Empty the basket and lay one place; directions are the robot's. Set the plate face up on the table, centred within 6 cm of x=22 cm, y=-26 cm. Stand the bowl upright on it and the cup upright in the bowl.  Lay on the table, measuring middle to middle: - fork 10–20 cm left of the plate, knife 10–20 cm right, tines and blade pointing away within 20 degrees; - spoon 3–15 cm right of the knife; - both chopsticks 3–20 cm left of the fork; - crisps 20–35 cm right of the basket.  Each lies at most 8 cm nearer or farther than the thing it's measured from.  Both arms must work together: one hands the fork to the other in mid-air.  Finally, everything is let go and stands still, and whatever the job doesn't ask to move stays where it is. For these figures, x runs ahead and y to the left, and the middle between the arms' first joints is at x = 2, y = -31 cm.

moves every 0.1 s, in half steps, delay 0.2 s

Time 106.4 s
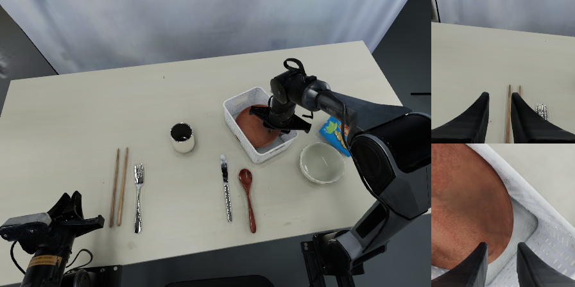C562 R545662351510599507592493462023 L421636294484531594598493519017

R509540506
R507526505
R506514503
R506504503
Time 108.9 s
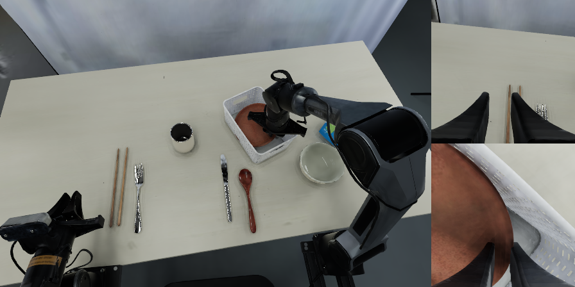C562 R546667352518598512591488460011 L421636294484531594598493519017

R499440492514498478490
R499414492513498480490
R499392492515496482492
R497390493514496488494
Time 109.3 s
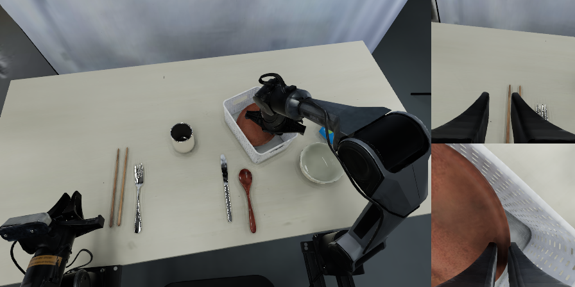C562 R546660351529594518589481459006 L421636294484531594598493519017

R497398495513496492495
R494430499511496496495
R496456501509496497500
R496474501506496499496
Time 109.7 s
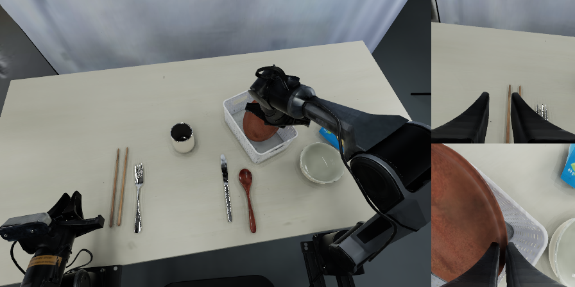C562 R546646350534591522588478458005 L421636294484531594598493519017

R496478501504496499496
R494480501504496501496
R494478501506496501496
R494480501506496501496
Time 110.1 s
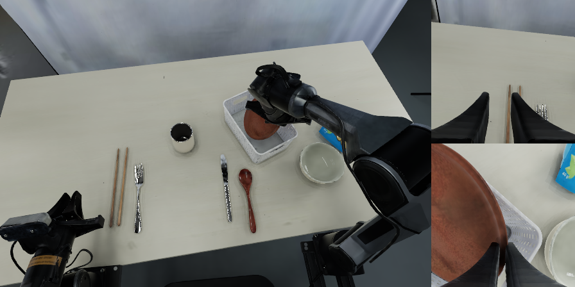C562 R546646350534591523588477458004 L421636294484531594598493519017

R494480501506496501496
R494480501506496501496
R494480501506496501496
R494480501506496501496
R496484501
R498490502
R498496502
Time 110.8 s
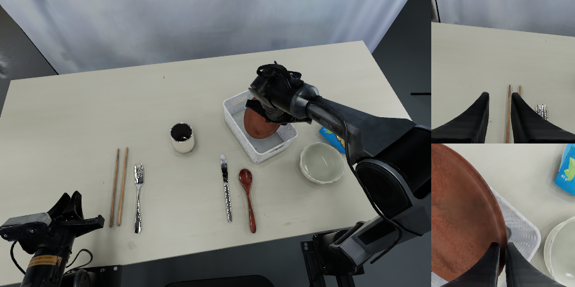C562 R546644350534591525588478459004 L421636294484531594598493519017

R500498500
hold
R504476503498498512496
R506456503498498526496
R480442474494498546496
